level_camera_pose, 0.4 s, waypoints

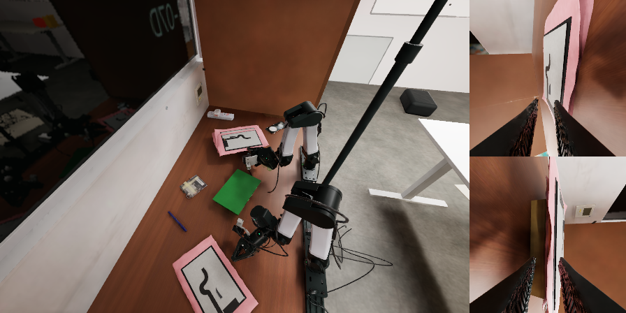R 83 759 753, -61 27 75, -9 -96 27, 33. L 3 774 201, -78 32 -54, 26 95 18, 21. Camera 835, 0 73 69, 100 0 0
R521690438439527575491404527033 L501693300422532446526595518021

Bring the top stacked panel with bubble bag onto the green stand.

R520689446441526576492404527033 L501693300422532446526595518023
